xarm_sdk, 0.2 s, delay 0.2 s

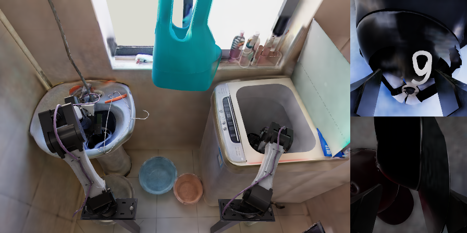R 423 -505 464, 58 -27 -77, -42 -91 -1, 87. L 362 441 750, 36 5 -93, 5 -100 -3, 82. Camera -160 24 1664, 57 -1 -82, 1 -100 1
right.set_servo_cartesian([422.7, -505.2, 463.9, -179.5, -39.9, -25.5])
right.set_gripper_position(846)
left.set_servo_cartesian([361.8, 440.7, 749.9, -178.3, -21.5, 2.5])
left.set_gripper_position(802)

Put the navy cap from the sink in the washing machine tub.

right.set_servo_cartesian([419.7, -504.5, 462.0, -179.7, -39.5, -25.5])
right.set_gripper_position(847)
left.set_servo_cartesian([351.3, 434.3, 736.4, -180.0, -19.7, 3.6])
left.set_gripper_position(393)
